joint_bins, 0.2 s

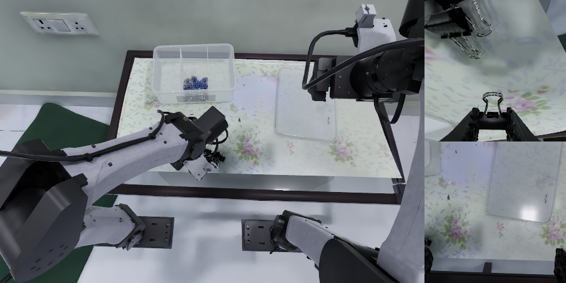R joints -14 77 98 -85 -7 -13, 271 -246 307, 45 2 -89, 0 -100 -2, 94. L joints -42 87 48 -49 -25 88, 229 94 53, 31 30 -90, -76 64 -5, 23. Camera 6 -13 662, 38 1 -93, 3 -100 0

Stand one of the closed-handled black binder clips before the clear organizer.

128 128 128 128 128 128 255 128 129 128 128 128 128 47
